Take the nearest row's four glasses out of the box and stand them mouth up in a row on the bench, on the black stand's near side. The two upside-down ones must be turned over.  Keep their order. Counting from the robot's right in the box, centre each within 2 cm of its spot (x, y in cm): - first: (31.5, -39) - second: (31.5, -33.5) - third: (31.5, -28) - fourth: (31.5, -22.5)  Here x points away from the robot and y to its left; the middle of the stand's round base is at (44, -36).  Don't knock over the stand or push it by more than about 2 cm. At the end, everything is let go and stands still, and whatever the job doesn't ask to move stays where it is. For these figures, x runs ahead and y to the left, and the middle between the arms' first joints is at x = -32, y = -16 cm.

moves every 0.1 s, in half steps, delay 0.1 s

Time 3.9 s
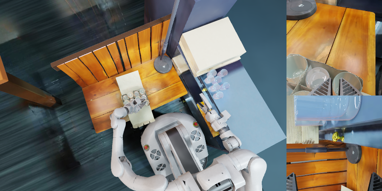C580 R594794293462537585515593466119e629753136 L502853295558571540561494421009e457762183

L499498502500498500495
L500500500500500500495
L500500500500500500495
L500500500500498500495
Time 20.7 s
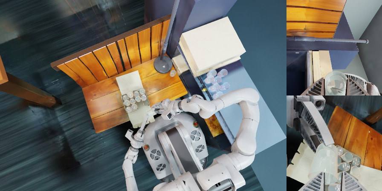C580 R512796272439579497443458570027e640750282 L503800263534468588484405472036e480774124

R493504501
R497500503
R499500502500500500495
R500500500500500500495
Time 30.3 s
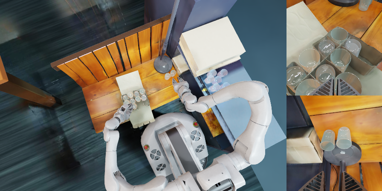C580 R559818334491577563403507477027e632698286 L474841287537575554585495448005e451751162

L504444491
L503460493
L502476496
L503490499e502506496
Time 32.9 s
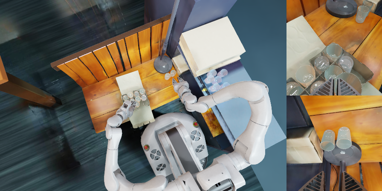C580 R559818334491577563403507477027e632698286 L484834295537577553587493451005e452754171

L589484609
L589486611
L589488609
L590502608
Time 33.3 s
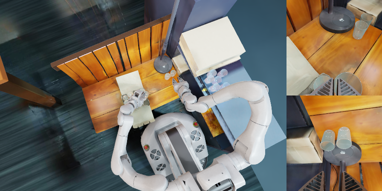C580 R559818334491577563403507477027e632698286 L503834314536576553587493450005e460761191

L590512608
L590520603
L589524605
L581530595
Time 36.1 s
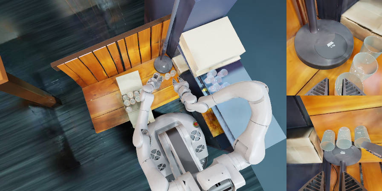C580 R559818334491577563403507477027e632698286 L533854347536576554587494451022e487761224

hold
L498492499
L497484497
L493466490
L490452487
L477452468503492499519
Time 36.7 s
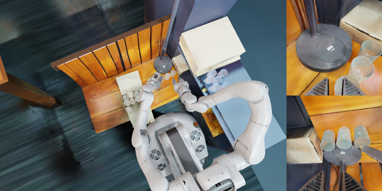C580 R559818334491577563403507477027e632698286 L532847346536576554586494450022e483763220

L463456451505488498519
L446480419506482496511
L433496405509474495500
L428512390509472495500
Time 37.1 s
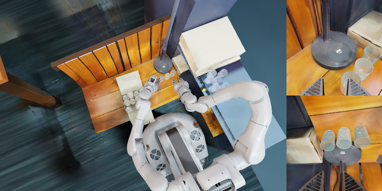C580 R559818334491577563403507477027e632698286 L520836337529570566593497463040e477772203

L434518383510472493500
L435518384510472493500
L439518386507472494500
L440518388504472495500
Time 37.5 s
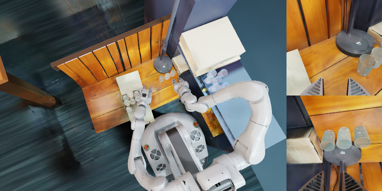C580 R559818334491577563403507477027e632698286 L503836317515562577599496483040e478786173

L441522391502470496500
L443530392496466500500
L447534393493464501500
L442536394491462500500e559514421
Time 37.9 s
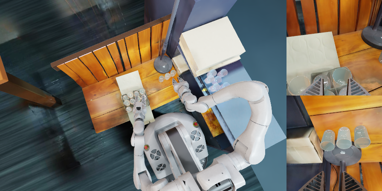C580 R559818334491577563403507477027e632698286 L487838297495562578600498508040e488791151

L436536393488462501500e559510430
L443532401488466501500
L449528408491468500500
L459522429493476501500
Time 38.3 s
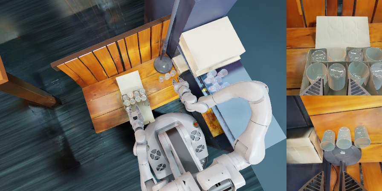C580 R559818334491577563403507477027e632698286 L473843278474566571594501533040e498793140

L475518452494484499500
L487510475496492500500
L497506488e496496494
L499502493e492496494
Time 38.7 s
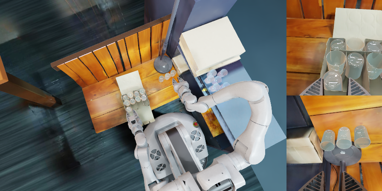C580 R559818334491577563403507477027e632698286 L469845273469567567592502540040e503794137

L503502497
L503502497
L503502497
L505502498
L505502498
L505502498
L505502498
L505502498
L505502498
L505502498
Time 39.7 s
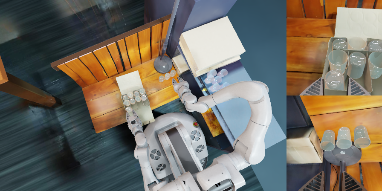C580 R559818334491577563403507477027e632698286 L469845273469568567592502540040e503794137

L503502497
hold
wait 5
L498506505
L493512510
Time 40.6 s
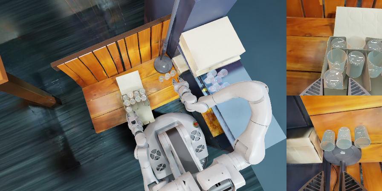C580 R559818334491577563403507477027e632698286 L470846272469568567592502540040e502794137

L490518517
L486520522
L484518521
L482514521e475496511
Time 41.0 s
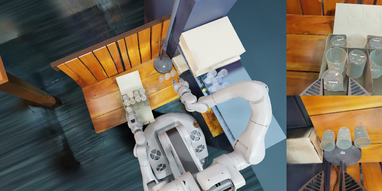C580 R559818334491577563403507477027e632698286 L468850275470568567592502540040e500794139

L487510519e476494509
L490510517
L494508515
L495506511
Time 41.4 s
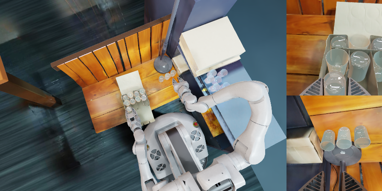C580 R559818334491577563403507477027e632698286 L467853278470568566592502540040e498793140

L497502507
L498498505
L496498505502500501495
L497498503502500501495
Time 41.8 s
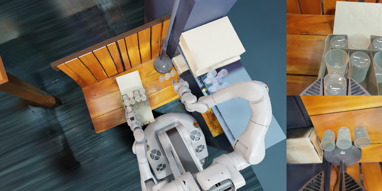C580 R559818334491577563403507477027e632698286 L467853279470568567592502540039e497793141

L497500501500500500492
L496500500499500502492
L497500501499500502495
L497500501500500500495
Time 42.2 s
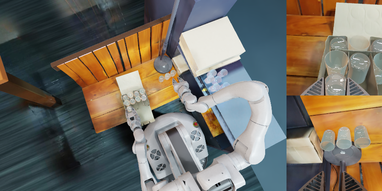C580 R559818334491577563403507477027e632698286 L467853279470568567592502540035e497793141

L496490500500500500506
L493478501
L496458505500508500500
L496446505500516500500
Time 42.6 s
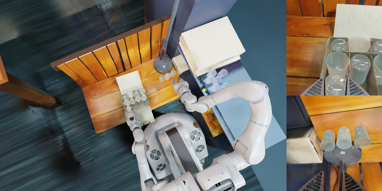C580 R559818334491577563403507477027e632698286 L466849279471568567592501538035e494791140

L498442505501528503500e418456488
L498444505501536503500e397434481
L488444501500536504500
L492442503501536503500
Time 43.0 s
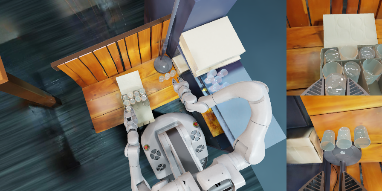C580 R559818334491577563403507477027e632698286 L467838279487568572599501517035e480782138

L495456502499530502500e423420490
L490468502499520502500e439428495
L488482503501510503500
L492492503
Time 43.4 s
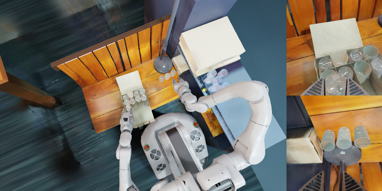C580 R559818334491577563403507477027e632698286 L466831280498568574600502501035e468771137

hold
hold
hold
R495496491497504503500 L503494499502500495500
R490492483492508508500 L508490497506498487500
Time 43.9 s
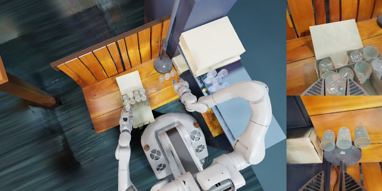C580 R559818333491577563403506478027e633698286 L466830280499567574600501501035e468769135

R479484464483514514500 L524486491511498470500
R471478452476518520500 L537482486514498458500
R465474445472518523500 L539480480515496452500
R464474443472520525500 L544478480516496448500
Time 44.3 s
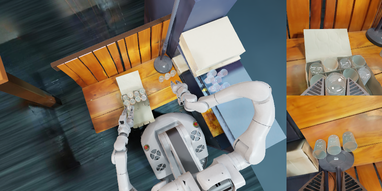C580 R553814324487585552401491490027e637699285 L472825277514558580597475501035e473770129

R464474443472522525500 L541476481519496447500e537512462
R465476441470522524500 L539476480519496447500
R465478441470522524500 L538476479516496448500
R465478441470522524500 L537474481517496446500
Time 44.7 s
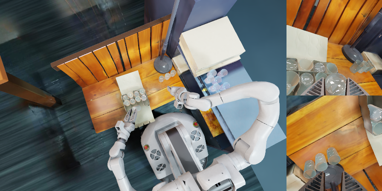C580 R545808312478591536404474508027e643703285 L481819274531538587581441497035e480773123

R466478439470522524500 L536470483519494447500
R465478441470522524500 L534470482518494449500
R467478442470524524500 L537470481519494447500
R467478442470524524500 L537472481519494447500
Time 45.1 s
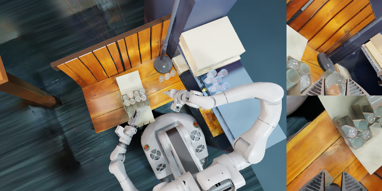C580 R536803298466592520413461530027e647708284 L488813270538513592554417489035e488778120

R467480442472522525500 L536472483519496447500
R467480442472522525500 L536470483519496447500
R467480442470522524500 L534468482518494449500
R467480442470522524500 L534468482518494449500
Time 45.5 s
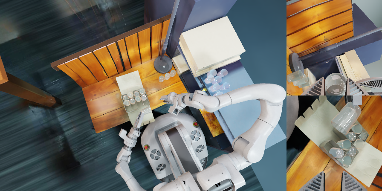C580 R528797286452587508427455551027e651713283 L496806266535487593522405478035e497783120

R468482444471522522500 L534472482518496449500
R471482448471520520500e511542496 L531474483517496453500
R479488462480516515500e508536497 L524480486511498465500
R491502472485512509500 L517486490509498475500
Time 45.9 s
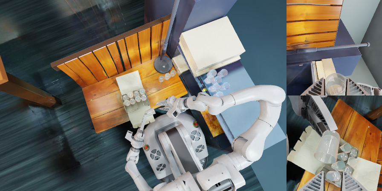C580 R521792275440580500442456569027e653719282 L502801263525467591493406468035e505786121

R496502485492504503500 L511494496504500486500
R500502496 L504498500
hold
hold
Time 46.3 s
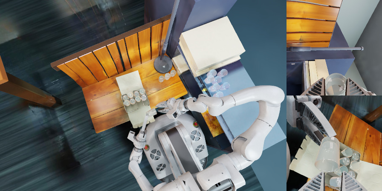C580 R520792273439579498444458571027e654721282 L503800263523464590488407466035e507787121

hold
hold
hold
R495502502
R489506504499502502500
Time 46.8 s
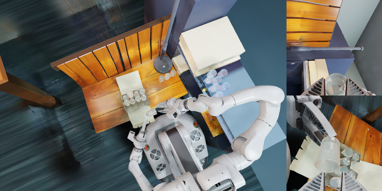C580 R520792273439579498444458571027e653721282 L503800263523464590487407466035e507787121

R482508501
R477512498499500502500
R478514495
R482514492
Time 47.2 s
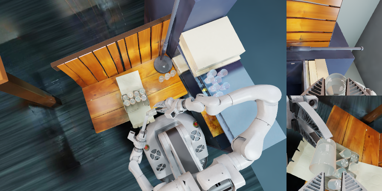C580 R516794274437578498445457572027e650722284 L503800263523464590487407466035e507787121

R484512493
R485512494
R487510494
R491508496
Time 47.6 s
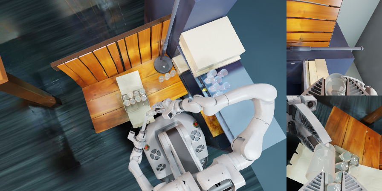C580 R513795273437578498445457571027e647723285 L503800263523464590487407466035e507787121

R496506498
hold
R500502500500502500495
R502502501500502500495
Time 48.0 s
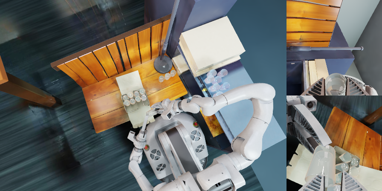C580 R512796273437578498445457572025e646724285 L503800263523464590487407466035e507787121

R503502499500500500492
R501502498500500500492
R501502498500500500492
R501502498500500500494
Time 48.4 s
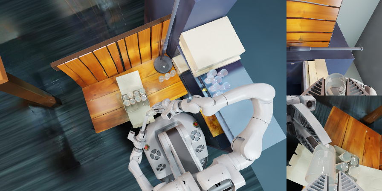C580 R512796273437578498445457572013e646724285 L503800263523464590487407466035e507787121

R500500500500500500495
R500500500500500500495
R500500500500500500495
R500500500500500500495
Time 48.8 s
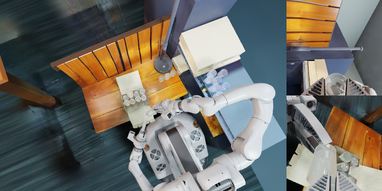C580 R512796272437578498445457572007e646724285 L503800263523464590487407466035e507787121

R501500498500500500495
R500500500500500500506
hold
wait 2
L500502500500500500521
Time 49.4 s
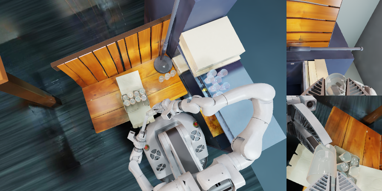C580 R512796272437578498445457572007e646724285 L503800263523464590487407466035e507787121

L500502500500500500521
L500500500500500500514
hold
hold
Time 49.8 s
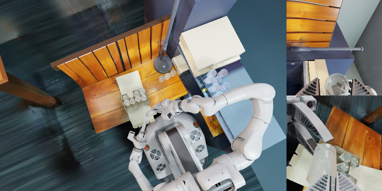C580 R512796272437578498445457572007e646724285 L503800263523464590487407466054e507787121

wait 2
L499502493
L496506485
R501510512507496494500 L492516468
R502520525512494488500 L487522455
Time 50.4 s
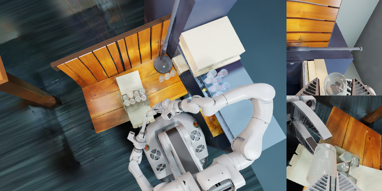C580 R513797273438579498444457571007e644723286 L502801260523463590487407465054e507786120

R503536554523488477500 L485526450
R501552577532482468500 L485526450
R499556587536478463500 L488520462
R498554589538476464500 L492514474
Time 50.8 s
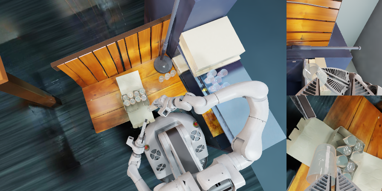C580 R515809287456589509428459556007e631718289 L500804251523463590486407466054e505784117

R496554588538474462500 L495508487
R494556587538476462500 L495506496
R492556586538476462500e393490490 L496504498
R493558584537474462500 L496504498
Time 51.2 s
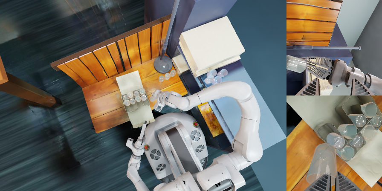C580 R516821308479593529410470532007e611713288 L499805250523463590486407466054e505783117

R495562581535474461500
R495564581537476462500
R492564577536476463500
R492566573534476463500
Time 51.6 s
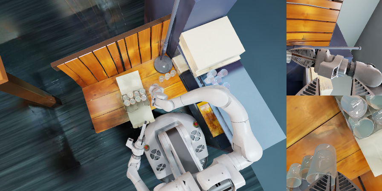C580 R518834328498586551401491511007e593718283 L499806249523464590486407466054e504783117

R493568556526480470500
R494572539519484478500 Le490494498
R500572520509492489500 Le488494497
R502570505
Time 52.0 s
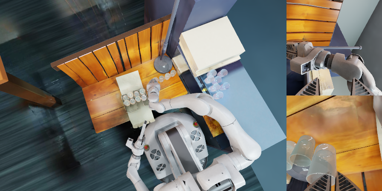C580 R519846339506577564400507501007e582730277 L499806249524464590487407466054e504783117

R504556502
R504544500e511550494
R502528496e512540497 L498496499
R509522495
